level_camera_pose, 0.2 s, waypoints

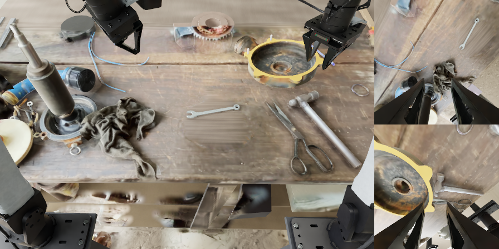R 324 420 476, 3 99 -10, 59 -10 -80, 42. L -132 342 451, 18 96 19, 60 5 -80, 51. Camera 555, -1 83 56, 100 1 0
R581605369503599490559490420042 L467585363518596519560505420051

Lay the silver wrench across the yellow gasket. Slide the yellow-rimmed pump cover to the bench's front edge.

R581605370504600491559490420042 L483595360520597513546503411050
